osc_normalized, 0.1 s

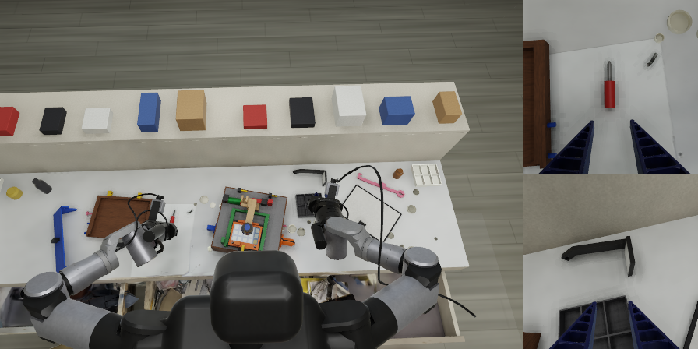R 492 -278 84, 80 -2 -60, -13 -98 -15, 33. L 398 297 61, 49 -8 -87, -16 -99 0, 39. Camera -1 -26 1341, 42 -2 -91, -4 -100 1

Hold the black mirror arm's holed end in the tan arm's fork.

[0.027, -0.082, -0.047, -0.016, -0.032, -0.003, 0.38, 0.000, 0.000, 0.000, 0.000, 0.000, 0.000, 0.23]
